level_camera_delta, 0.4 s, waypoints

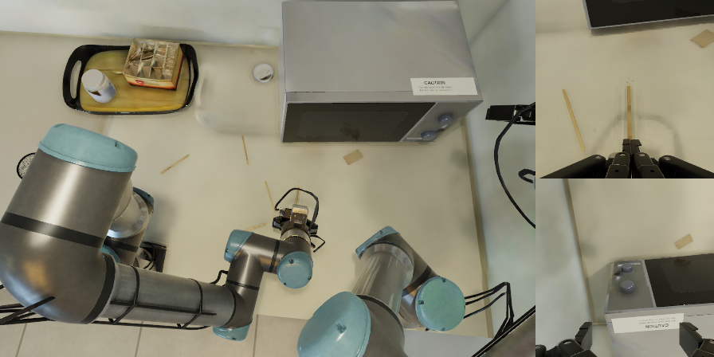R 504 584 322, 4 88 48, -100 0 9, 88. L 96 964 188, 9 84 54, 98 0 -17, 3. Camera 1012, 1 95 30, 100 -1 0

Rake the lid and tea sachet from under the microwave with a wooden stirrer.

L545525418514487498497
